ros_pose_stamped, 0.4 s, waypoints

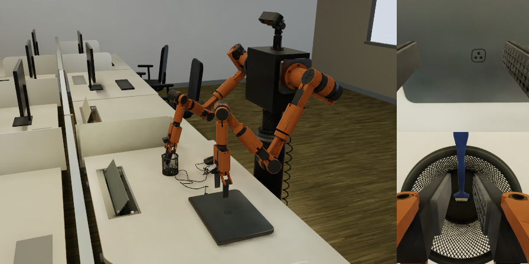R 528 -116 74, 28 2 -96, 6 -100 0, 21. L 450 399 143, -2 -1 -100, -1 -100 1, 73. Camera 989 1615 880, -32 -88 -34, -94 34 0
right_pose: {position: {x: 0.5280, y: -0.1164, z: 0.0740}, orientation: {x: -0.989, y: -0.028, z: -0.142, w: 0.005}}
right_gripper: {position: 0.0208}
left_pose: {position: {x: 0.4501, y: 0.3989, z: 0.1429}, orientation: {x: 1.000, y: -0.006, z: -0.008, w: 0.004}}
left_gripper: {position: 0.0726}

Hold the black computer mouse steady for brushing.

right_pose: {position: {x: 0.5285, y: -0.1171, z: 0.0683}, orientation: {x: -0.990, y: -0.029, z: -0.141, w: 0.006}}
right_gripper: {position: 0.0220}
left_pose: {position: {x: 0.4512, y: 0.3973, z: 0.1419}, orientation: {x: 1.000, y: -0.006, z: -0.008, w: 0.005}}
